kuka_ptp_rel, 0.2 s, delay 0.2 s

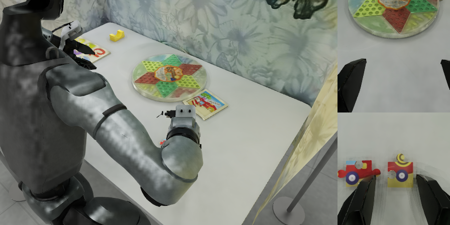R joints -8 -71 20 -25 55 37 9, 223 -192 18, 45 34 -82, 59 -81 -1, 42. L joints -3 39 34 -51 -17 75 -57, 234 187 127, 65 -48 -58, -59 -81 1, 81. Camera -156 -451 579, 55 46 -70, 64 -77 0

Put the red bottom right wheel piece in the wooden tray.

R: PTP_REL {A1 0.09, A2 0.03, A3 -0.05, A4 -0.03, A5 -0.03, A6 -0.01, A7 0.01}
R: GRIP(42.7)
L: GRIP(81.7)
